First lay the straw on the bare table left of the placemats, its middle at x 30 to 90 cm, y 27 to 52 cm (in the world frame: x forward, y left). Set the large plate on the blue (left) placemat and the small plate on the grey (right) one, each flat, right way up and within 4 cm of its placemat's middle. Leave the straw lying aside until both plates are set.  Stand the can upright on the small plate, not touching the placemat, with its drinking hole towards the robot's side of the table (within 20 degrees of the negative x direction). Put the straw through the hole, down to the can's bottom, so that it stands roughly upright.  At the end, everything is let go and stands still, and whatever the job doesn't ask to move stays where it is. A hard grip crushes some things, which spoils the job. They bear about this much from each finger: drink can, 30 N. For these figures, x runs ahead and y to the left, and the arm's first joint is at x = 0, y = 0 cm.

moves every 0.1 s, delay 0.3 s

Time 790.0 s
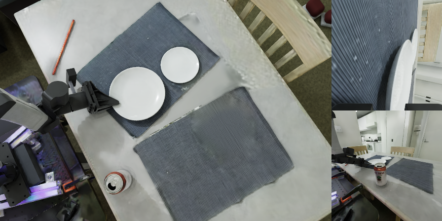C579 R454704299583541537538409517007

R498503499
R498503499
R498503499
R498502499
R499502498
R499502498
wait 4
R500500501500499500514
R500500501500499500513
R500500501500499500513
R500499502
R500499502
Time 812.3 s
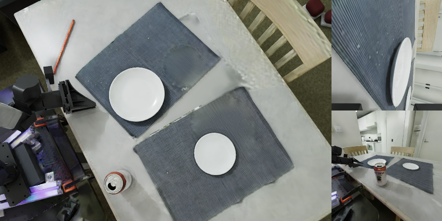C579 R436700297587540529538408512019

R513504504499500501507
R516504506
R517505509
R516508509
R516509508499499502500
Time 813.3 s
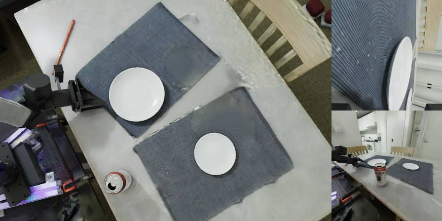C579 R443701298587541528539409512030

R515507508
R515506508
R510506506
R509507505
R509508505
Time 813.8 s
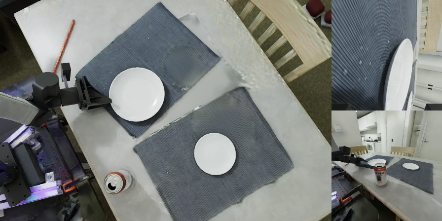C579 R449702300587542528540409512030

R510508504
R511508504
R510508504
R510509504
R508508503
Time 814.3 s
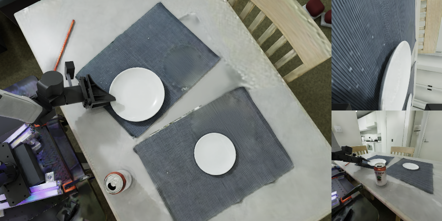C579 R452702301587541528540409512030

R506507503
R504506502
R504506502
R504506502
R504506503
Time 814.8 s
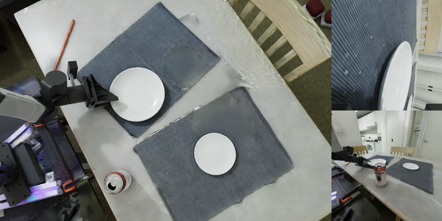C579 R454702302586542528540409513030

R503505502
R501503501
hold
hold
hold
R500500500500501499470
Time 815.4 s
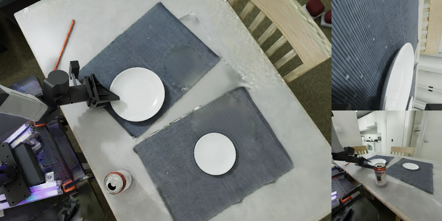C579 R454704302586543528540410513030

R501500500500501499470
R501499500500501499483
R501496501501501499493
R501495501501501498493
R501495501501501499493
R501489501502501495493
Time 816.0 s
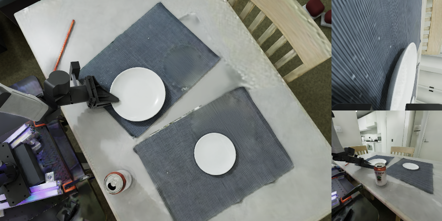C579 R454705302586544528541410514008

R502482500503501491493
R502472499505501487493
R501465498506501484493
R500463498506501485493
R502457500507502485493
R504460502508502487493
R504463502508502488493
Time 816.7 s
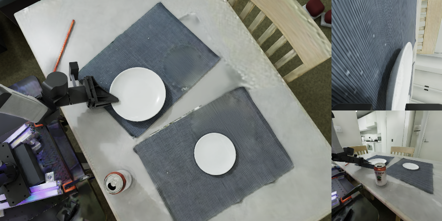C579 R454703301588539528536408515007

R503466502509502489493
R503467502509502490493
R503468502509502491493
R503469502508502491493
R503471502508502491493
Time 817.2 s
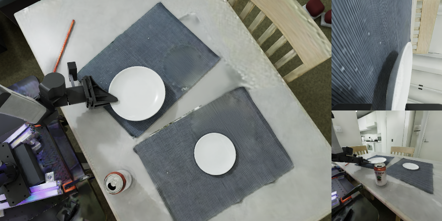C579 R454700301589536528532407516007

R503477503507501493493
R502486502505500495493
R501494502503500498493
hold
R500502501
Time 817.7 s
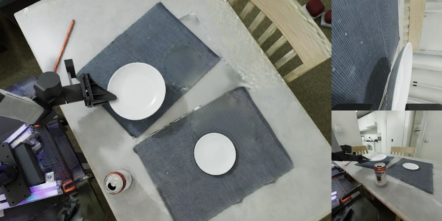C579 R455693301592528528526404511007

R500502501
R500502501
R500502501
R500502501
R500502501
R500502501
R500502501
R500502501
R502502516500489501493
R504501530499480501493
R507502541498472500493
R511500545498469499493
R517499544499470499493
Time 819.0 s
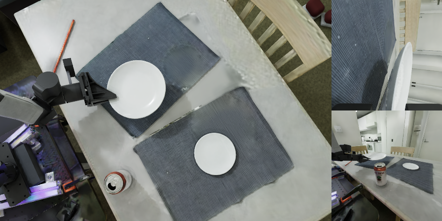C579 R455692303591527532525404509007

R519500543499471498493
R518502536499475499493
R517506530498478499493
R514515521496485501493
R514521515495489503493
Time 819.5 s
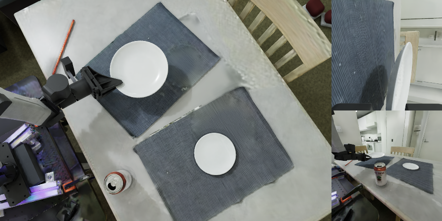C579 R460692315576527558522404516007

R509531507493495506493
R506538501490498508493
R503536499489499509493
R502533499489499509493
R505519502493499505493
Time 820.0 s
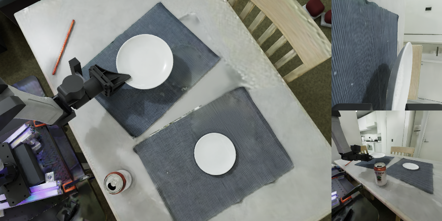C579 R465697320568532567523405522007

R508507505497499502493
R507504505
R505505503
R505505502
R504505502
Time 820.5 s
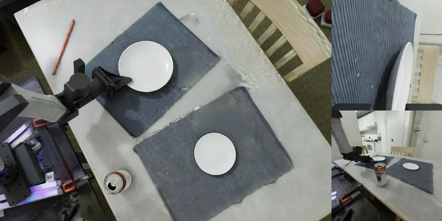C579 R465703320565542564530409529007

R504506502
R504506502
R504505501
R502505500
R500505499
R499505499
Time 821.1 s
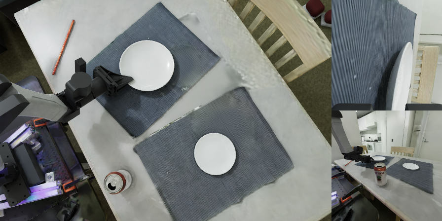C579 R466703321565542564530409530007

R498505499
R498505499
R498505499
R498504499
R498504499
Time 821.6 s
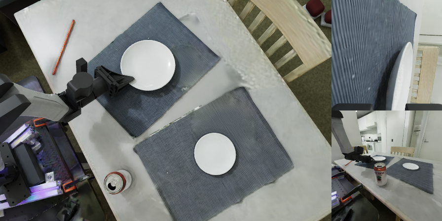C579 R467703321565542564529409530007

R498504499
R498504499
R498504499
R498504499499500501514
R498504499499500501513
R498504499499500501513
R498503499
R498503499
R499502499
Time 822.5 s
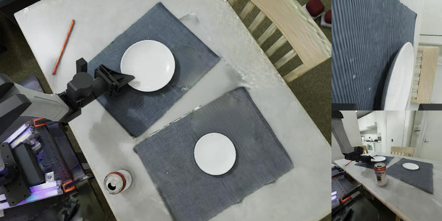C579 R467704321564542564529409530022

R499502499
R494498494
R488494489
R483493483498501502500
R480489479498501502500
R483477480502503503500
R485470479505505504500
R487466473515512508500
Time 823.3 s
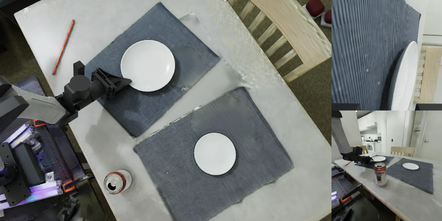C579 R463704317564544563531410532020

R489466467523518511500
R487477455527523516500
R488484447529526518500
R486492442529527520500
R484496442528527520500
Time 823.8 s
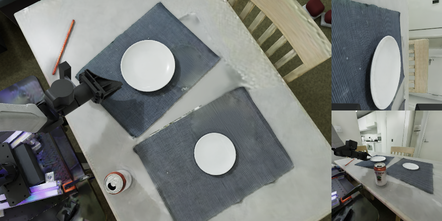C579 R458691310567537564537408515020

R481501442527526522500
R478506442525526524500
R475511443524525526500
R472516444523525528500
R469520446523524529500
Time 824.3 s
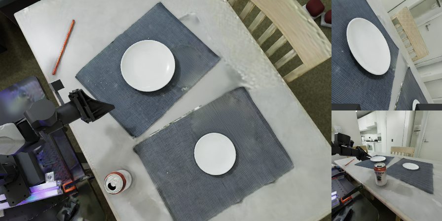C579 R454683290579531553552420470020

R466523449524523530500
R465522453525521530500
R465521456527519530500
R467517458527518527500
R470512461527516525500
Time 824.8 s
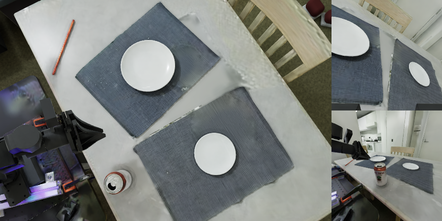C579 R450678268587533537549447431020

R476505464525515520500
R483497466523513515500
R488495468518512511500
R491496470515510509500
R493499473510509507500
